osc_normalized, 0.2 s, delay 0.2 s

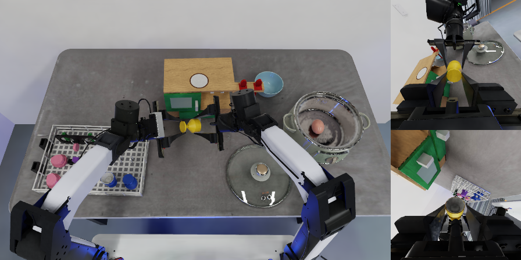R 385 -3 192, 17 84 -51, -89 -9 -45, 44. L 371 46 209, 33 -84 -42, -88 -11 -46, 37. Camera -4 8 915, 46 -1 -89, 0 -100 1

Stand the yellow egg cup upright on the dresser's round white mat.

[0.007, -0.004, -0.009, -0.009, -0.003, -0.009, 1.00, -0.002, -0.005, 0.006, 0.000, 0.000, 0.000, -0.15]
